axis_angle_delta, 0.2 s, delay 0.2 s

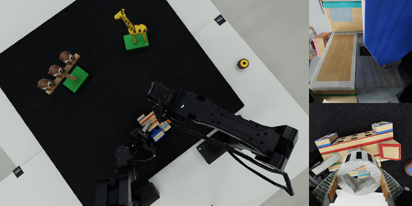R 271 -78 160, 0 27 -96, -15 -95 -26, 57. L 272 7 64, 38 -89 -24, -2 25 -97, 62. Camera 294 -49 833, 5 -3 -100, -57 -82 0

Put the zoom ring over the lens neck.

right position: -0.1 0.5 -0.2; rotation: 0.59 -0.81 0.00 0.9; gripper: 3.5
left position: 0.0 0.0 0.0; gripper: 4.1
